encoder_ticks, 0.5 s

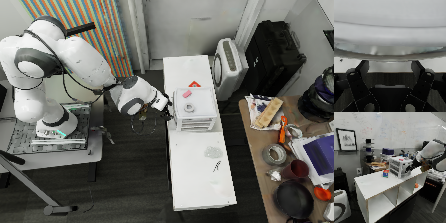R joints 9 21 -16 -138 -34 192 30, 609 1 377, 52 0 -86, 0 -100 1, 76. Camera 559 -516 1403, 2 45 -89, 100 -6 -1
2153,2281,1870,481,1662,4229,2392,76

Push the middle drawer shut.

2153,2297,1868,503,1649,4233,2416,75
